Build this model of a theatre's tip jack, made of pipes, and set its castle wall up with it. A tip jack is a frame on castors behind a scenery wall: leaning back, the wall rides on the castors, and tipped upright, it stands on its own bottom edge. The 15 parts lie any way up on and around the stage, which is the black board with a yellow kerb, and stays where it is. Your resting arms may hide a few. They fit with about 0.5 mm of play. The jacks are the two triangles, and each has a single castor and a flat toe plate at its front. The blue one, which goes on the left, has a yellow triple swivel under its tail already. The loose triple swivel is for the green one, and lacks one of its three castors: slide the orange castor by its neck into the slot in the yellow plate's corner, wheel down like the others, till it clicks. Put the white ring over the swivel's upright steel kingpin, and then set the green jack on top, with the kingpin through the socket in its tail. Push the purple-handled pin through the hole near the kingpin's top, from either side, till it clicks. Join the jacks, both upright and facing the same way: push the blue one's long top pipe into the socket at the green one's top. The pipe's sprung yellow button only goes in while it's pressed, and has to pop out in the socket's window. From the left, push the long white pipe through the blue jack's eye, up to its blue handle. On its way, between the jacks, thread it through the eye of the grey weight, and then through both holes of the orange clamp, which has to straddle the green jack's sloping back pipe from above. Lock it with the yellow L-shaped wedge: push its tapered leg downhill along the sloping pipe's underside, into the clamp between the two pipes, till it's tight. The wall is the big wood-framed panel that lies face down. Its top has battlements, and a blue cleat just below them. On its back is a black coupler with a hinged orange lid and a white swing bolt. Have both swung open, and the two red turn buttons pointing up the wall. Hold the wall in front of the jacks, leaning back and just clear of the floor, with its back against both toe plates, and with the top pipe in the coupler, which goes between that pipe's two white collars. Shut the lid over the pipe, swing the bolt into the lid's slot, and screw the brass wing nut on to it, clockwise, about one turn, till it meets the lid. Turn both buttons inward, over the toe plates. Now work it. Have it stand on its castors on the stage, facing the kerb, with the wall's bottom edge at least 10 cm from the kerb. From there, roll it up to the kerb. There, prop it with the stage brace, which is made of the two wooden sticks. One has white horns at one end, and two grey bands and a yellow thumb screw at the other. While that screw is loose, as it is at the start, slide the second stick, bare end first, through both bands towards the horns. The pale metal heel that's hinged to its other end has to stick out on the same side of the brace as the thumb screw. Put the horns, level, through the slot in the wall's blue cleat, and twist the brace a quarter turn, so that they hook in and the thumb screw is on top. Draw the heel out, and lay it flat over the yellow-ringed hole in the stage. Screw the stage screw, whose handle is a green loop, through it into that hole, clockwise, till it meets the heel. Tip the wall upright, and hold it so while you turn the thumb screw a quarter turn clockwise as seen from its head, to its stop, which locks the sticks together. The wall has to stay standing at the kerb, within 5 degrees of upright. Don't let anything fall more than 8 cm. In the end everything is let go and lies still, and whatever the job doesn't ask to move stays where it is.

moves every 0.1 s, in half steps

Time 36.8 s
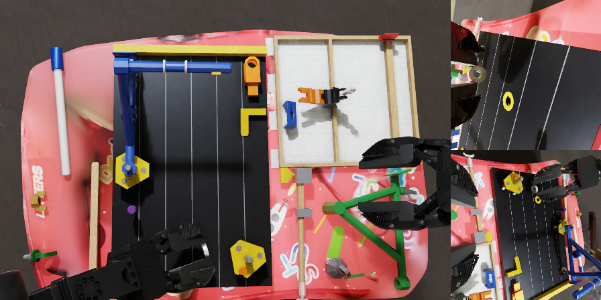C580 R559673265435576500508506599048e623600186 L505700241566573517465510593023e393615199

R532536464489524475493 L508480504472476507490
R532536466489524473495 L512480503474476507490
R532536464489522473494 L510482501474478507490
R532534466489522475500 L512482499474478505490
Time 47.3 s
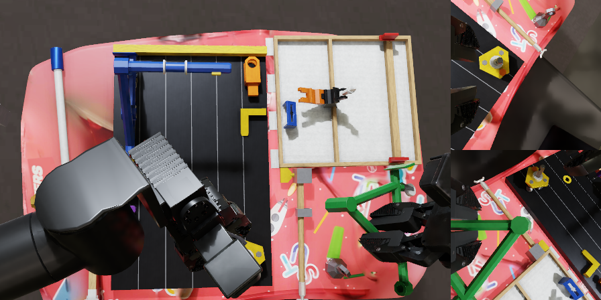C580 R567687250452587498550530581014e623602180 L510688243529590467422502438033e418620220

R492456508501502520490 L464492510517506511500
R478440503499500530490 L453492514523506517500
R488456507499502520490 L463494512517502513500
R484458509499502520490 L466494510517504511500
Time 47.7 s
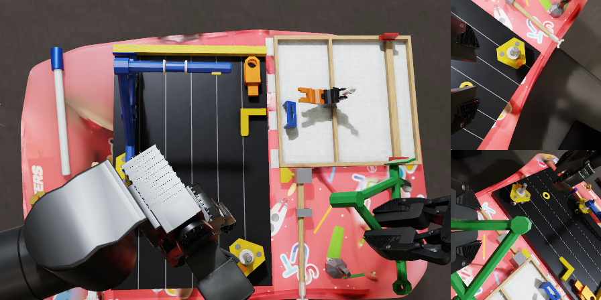C580 R564677251438578497544538581014e623601178 L502686245519596479419503441033e414618221

R470444505498500530490 L451494516521506517500
R480458507501502520490 L465494512515504511500e479476513
R472466509501502520490 L465492512517504511500e479474513
R450456508498500530490 L451490516523506517500
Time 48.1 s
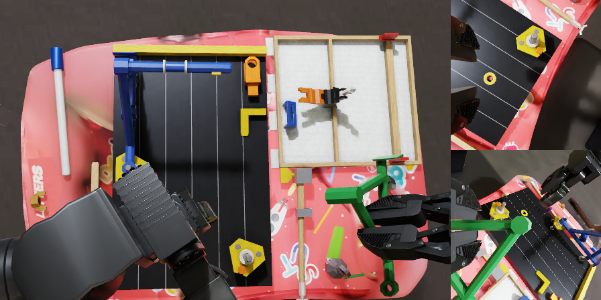C580 R557668252424565497537547580014e622603177 L494685248508599492417502444033e410614222

R466468510499500522490 L464494510517504513500
R461482512499500522490 L464496508517504513500
R439482513499500530490 L453494514523506517500
R452488508499500522490 L464496510515504511500e483476511
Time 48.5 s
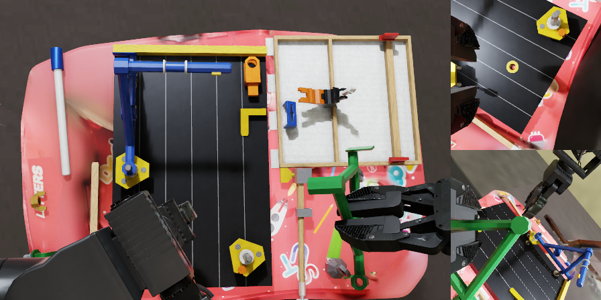C580 R547663254414551497528553580014e618610178 L486684250498600506415501448033e407611222

R454496508499500522490 L464498510515504511500e485474513
R439496513499500530490 L451498518523506517500
R450500506497500522490 L462500508517504511500
R452500510497500522490 L472522505510502509500
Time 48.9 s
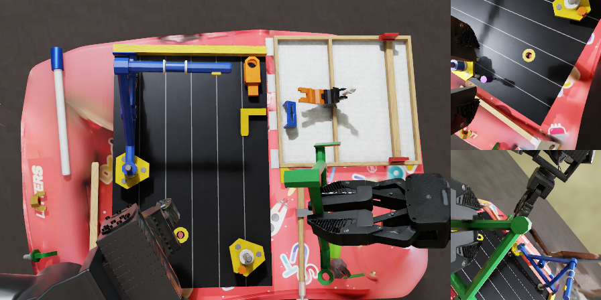C580 R537663256407536497519557580014e612617180 L479684253490598518413500451033e405608223

R439498515498500530490 L471542513513504511500e500498502
R452502506497500524490 L478536507508502508500e502496506
R458504508499500520490 L490512502
R453504512499500524490
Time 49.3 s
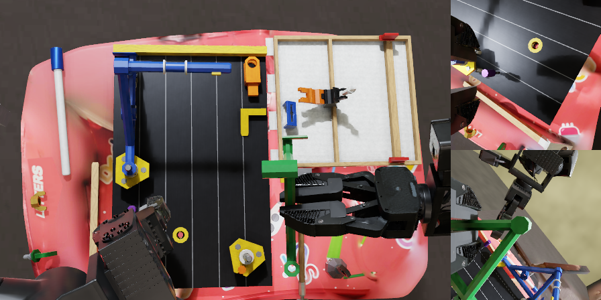C580 R527663259402519497509560579014e604623182 L475689255485596523413498452033e405608224

R450506508499500524490
R474506505499500512490
R486512503498500508490
R488516503500500508490 Le503488512
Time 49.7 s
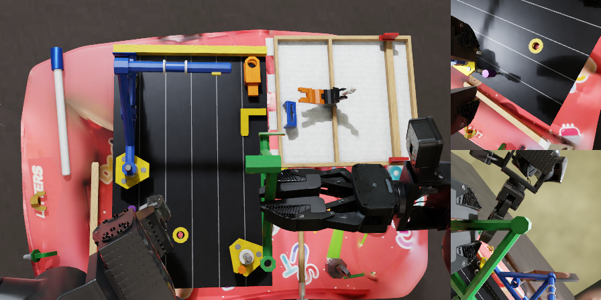C580 R522666260400509497503561579014e598628184 L475689255486596523413499451033e405608224

R486520499498500508490 Le503488514
R488514501498500508490
R490512502500498506490
R492512502500498506490
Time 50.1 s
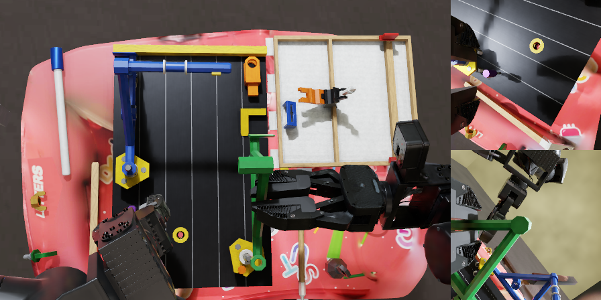C580 R520669260400504496500562579014e594630186 L475689255486596523413499451033e405606226

R492510502498500506490
R492512500498500506490
R494508500 Le503488512
R496502500 Le503488512
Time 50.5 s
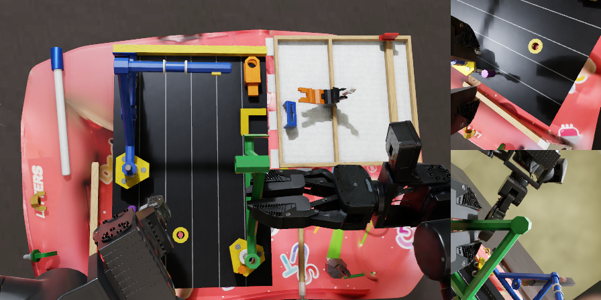C580 R518671260400501497498562578014e592631187 L475689255486596523413499451033e405606226

hold
hold
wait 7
R500506500
R498512500
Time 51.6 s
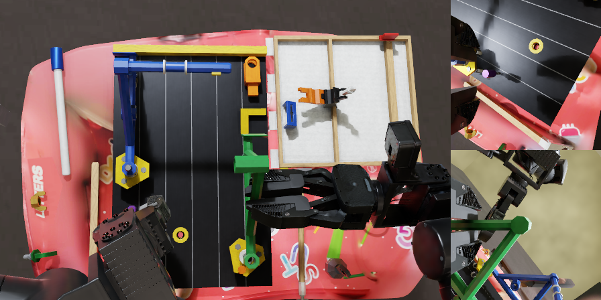C580 R518671260400501496498562579014e591631188 L475689255486596523413499451033e405605227

R500518502
R500512502
R502506502
R502504500
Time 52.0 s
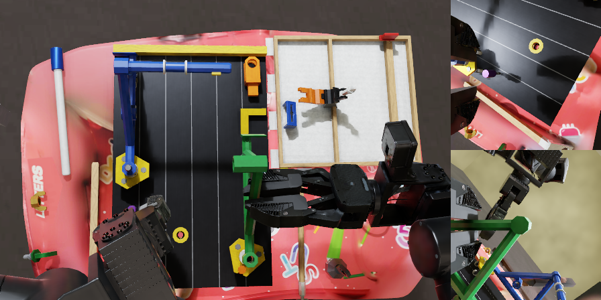C580 R518673261400501496498562578014e590632188 L475689255486596523413499451033e405605227

R502504500
hold
R500506500
R500508500
R502508500
R502508500
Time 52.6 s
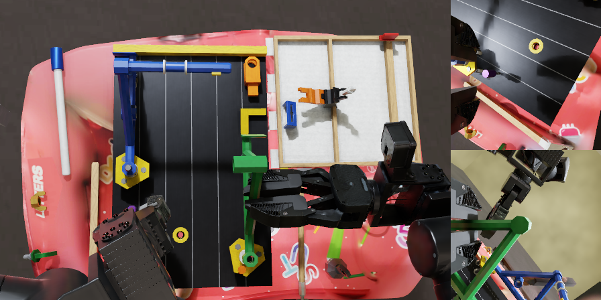C580 R518674261400501496498562578014e590632189 L475689255486596523413499451033e405605227

R502508500
R500508500
R500508500
R500508500
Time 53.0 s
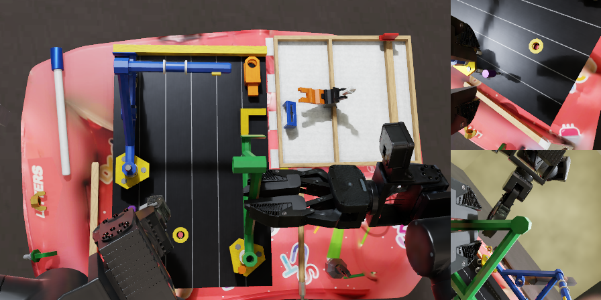C580 R518675261400501496498562578014e590632189 L475689255486596523413499451033e405605227

R502506500
hold
hold
hold
R502512500
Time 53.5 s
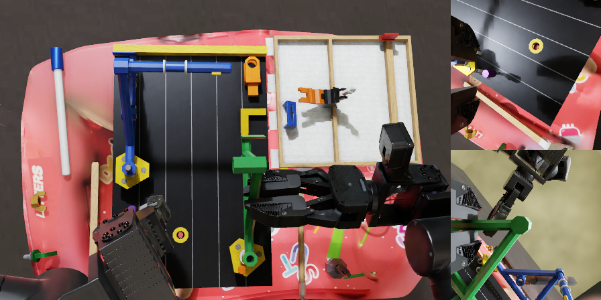C580 R518676261400501496498562579014e589632189 L475689255486596523413499451033e405605227

R500518500
R500514500
R500512500
R500514500
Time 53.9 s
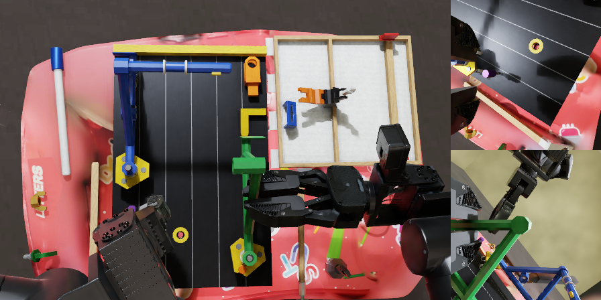C580 R518679261400501496498562579014e588632191 L475689255486596523413499451033e405605227

R500516500
R500510500
R500508500
R500506500
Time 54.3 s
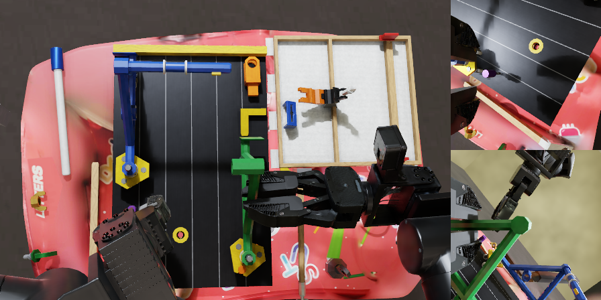C580 R518681261400501496498562578014e587633192 L475689255486596523413499451033e405605227

R500506500e508496504
R500506500e508496506
R502508498
R502504500
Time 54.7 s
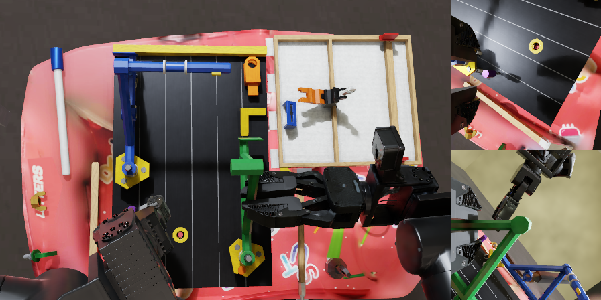C580 R518682261400501496497562578014e587632192 L475689255486596523413499451033e406605227

hold
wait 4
L502508500500488500500
L502514500502474498500
L504518500502470498500
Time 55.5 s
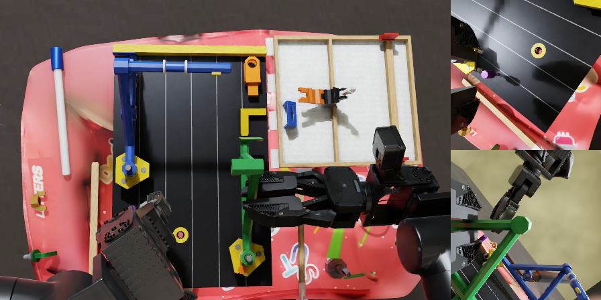C580 R518682261400501496497562578014e588632193 L475691255484596522419500441033e408608227

L502518498500470498500
L500524502500484500500
L496530504e510500505
L494528504e504496508
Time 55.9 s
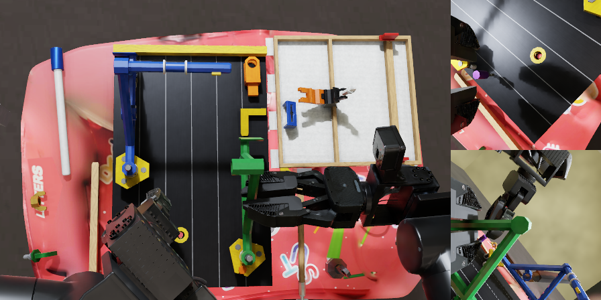C580 R518682261400501496497562579014e588632193 L475696256482596521425500433033e411610226

L494520504
L494514502
L496514500
L496516500
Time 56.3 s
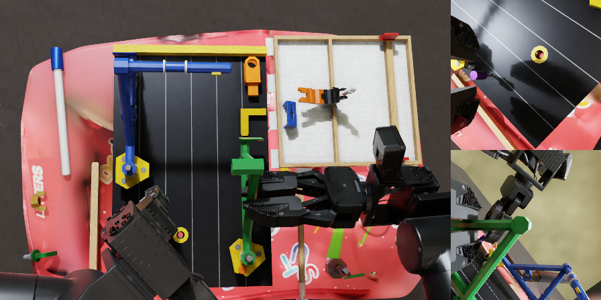C580 R518682261400501496497562579014e588632193 L475698257482596521425500433033e412611226

L496518500
L496516500
L498510500498500500466
L498504500500500500466
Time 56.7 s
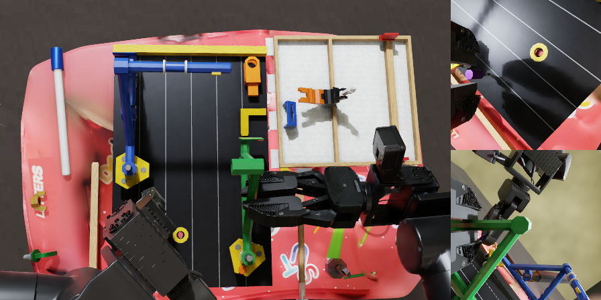C580 R518682261400501496497562579014e588632193 L474701257482596520425500433018e412611226

L500502500500500500476
L500502498500500500488
L498502498500500500487
L498502500500500500487
Le502494506
hold
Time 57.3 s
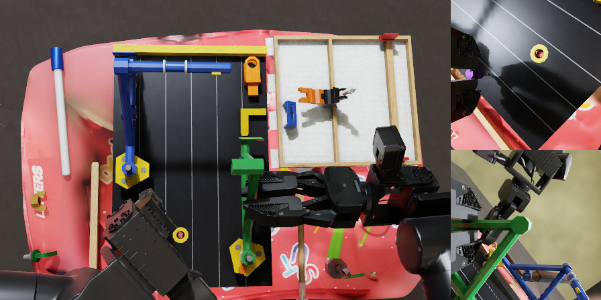C580 R518682261400501496497562579014e588632193 L474701257482596521425501433013e412611226

hold
hold
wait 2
L502474496494496494490
L506448494488492491490
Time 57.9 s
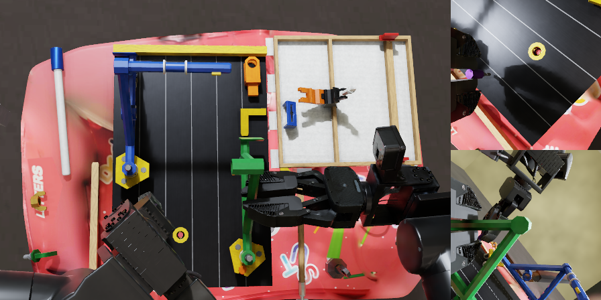C580 R518682261400501496497562579014e588632193 L474698255484597516427499432013e410610227

L514450503485486483490
L520470501481484477490
L520484495477482477490
L524488493477482477490
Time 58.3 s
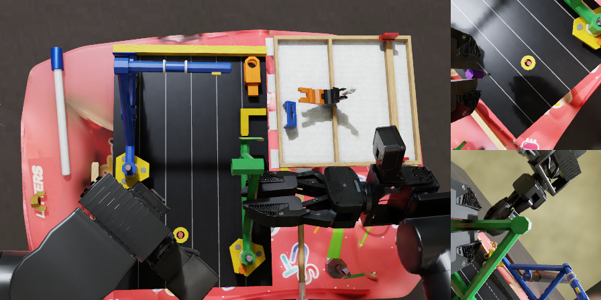C580 R518682261400501496497562579014e588632193 L478693254496600502434499425013e406608225

L524490495477482477490
L522492495477482477490
L524494495479482477490
L524496493477482477490
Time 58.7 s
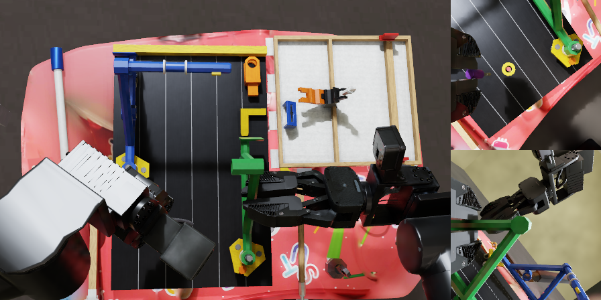C580 R518682261400501496497562579014e588632193 L484691251516597483444495417013e404609222

L522496493477482477490
L522496497477480479490
L522498493477480479490
L526498493477482477490
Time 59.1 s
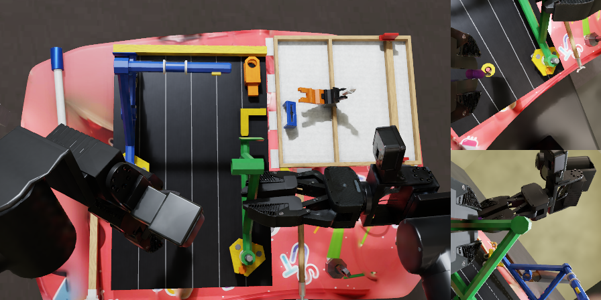C580 R518682261400501496497562579014e588632193 L489691249534589469454487412013e403612218

L526498493477482477490
L524498495477482477490
L526498491477482477490
L526500493477482477490
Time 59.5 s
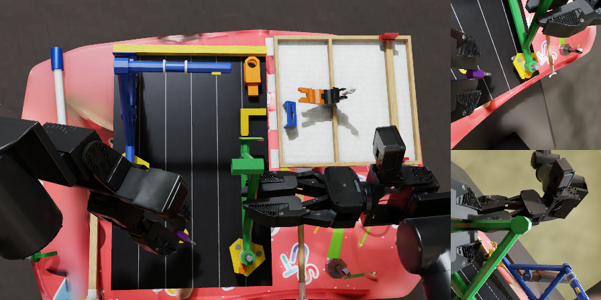C580 R518682261400501496497562579014e588632193 L495691247552575460463478410013e404616215

L526500493477482477490
L524500493477482477490
L526500491477482477490
L526500491475482477490
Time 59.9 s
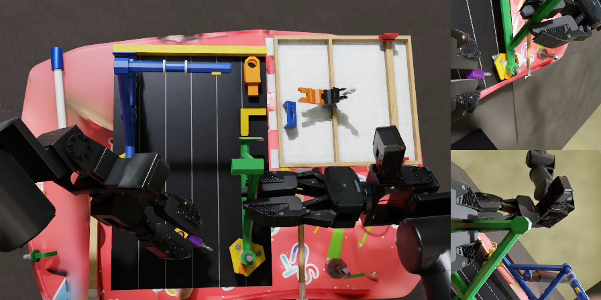C580 R518682261400501496497562579014e588632193 L500690245569558456470468410013e407620211

L526500493475482477490
L524502493477482477490
L524504491477484477490
L524504491477484477490
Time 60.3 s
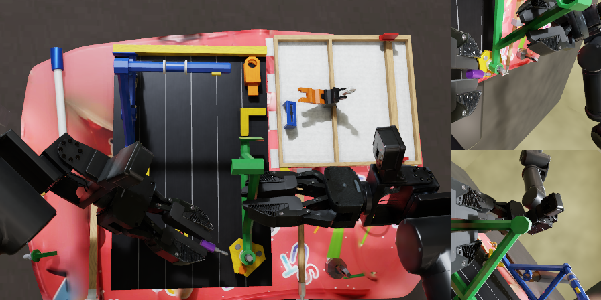C580 R518682261400501496497562579014e588632193 L505691243582537457474457413013e411625207

L514502497485490487490
L510508498494494494490
L512508501496494494490
L512510495494496494490
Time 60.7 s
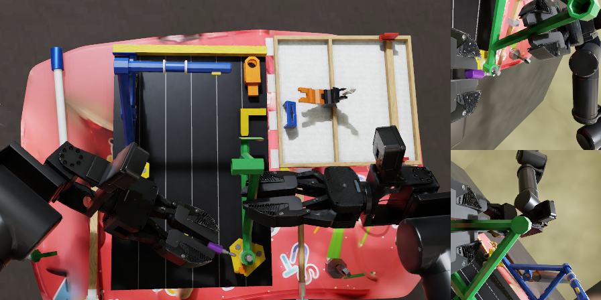C580 R518682261400501496498562579014e588632193 L508692242586530459476453415013e415627206

L510508498496496494490
L510508500496496494490
L510508498496496494490
L510506500496496496490
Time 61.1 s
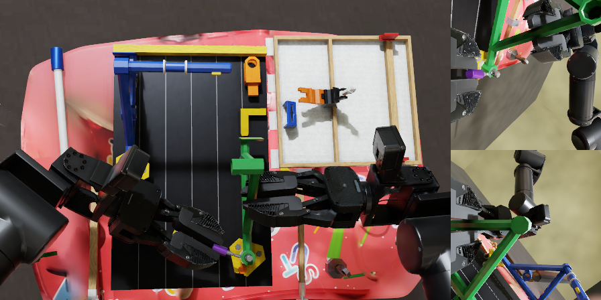C580 R518682261400501496498562579014e588632193 L509694241588525460476451416013e418629205

L504502500
hold
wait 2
L502500504502502500490
L504500504
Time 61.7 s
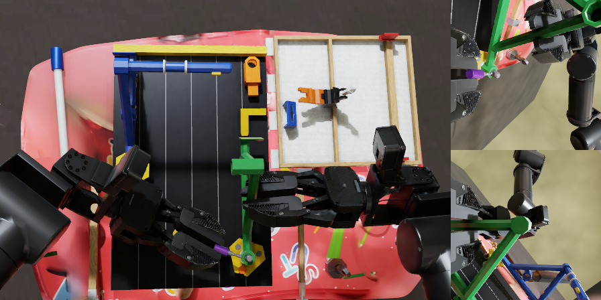C580 R518682261400501496498562579014e588632193 L510695241588525460476450416013e419629205

L504498504
hold
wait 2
L500500500500504500490
hold
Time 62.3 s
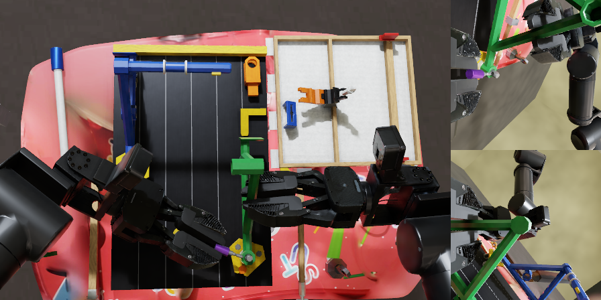C580 R518682261400501496498562579014e588632193 L510694241588524459475451417013e420629206

hold
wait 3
L502500500
L504500500
L506500498
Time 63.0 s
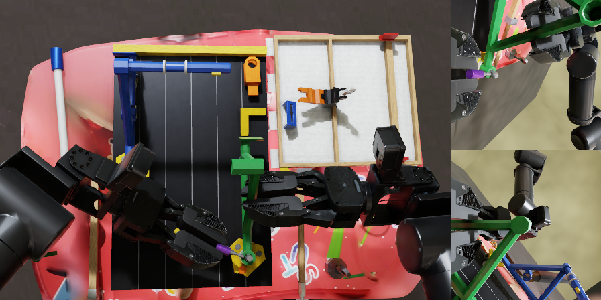C580 R518682261400501496498562579014e588632193 L511694241588524459475451417013e420629207

L506500498
L506500498502500502490
L508502498
L506500496
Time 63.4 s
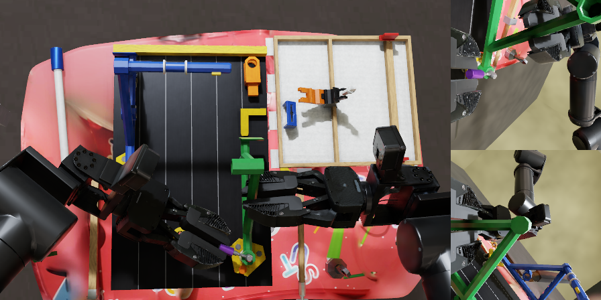C580 R518682261400501496498562579014e588632193 L512694241587526459475451416013e420629207

L506500496
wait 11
L502500500
L504500500
L506500498
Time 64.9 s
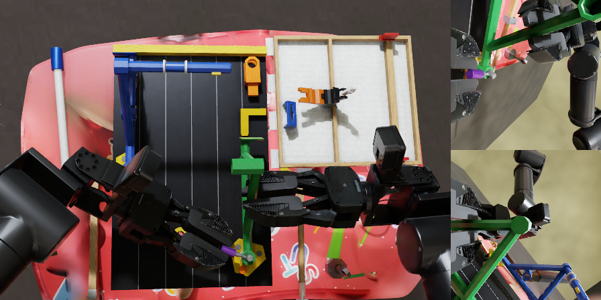C580 R518682261400501496498562579014e588632193 L513694241588526459475451416013e420630206

L508500498
L508500498
L508500498
L508500498
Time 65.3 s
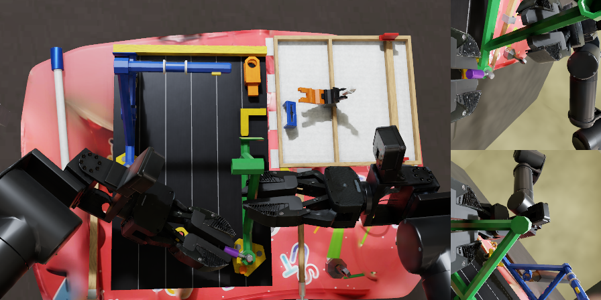C580 R518682261400501496498562579014e588632193 L514694240588526459475451416013e421630206

L508500498
L508500498
L508500498
L508500498
